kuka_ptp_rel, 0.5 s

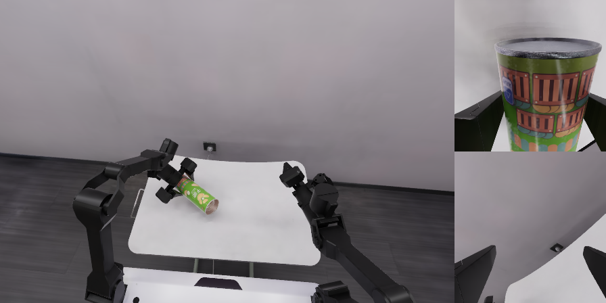R joints 13 65 24 28 0 55, 357 -223 257, 95 22 -22, -5 -59 -80, 86. L joints -12 118 75 -35 21 -66, 387 158 69, 11 -38 -92, 76 -56 33, 65. Camera -69 -21 890, 62 2 -78, 5 -100 1

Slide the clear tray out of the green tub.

R: PTP_REL {A1 13.23, A2 16.54, A3 -1.56, A4 17.46, A5 -0.57, A6 9.99}
R: GRIP(86.0)
L: PTP_REL {A1 0.00, A2 0.00, A3 0.03, A4 0.00, A5 0.07, A6 0.00}
L: GRIP(58.9)
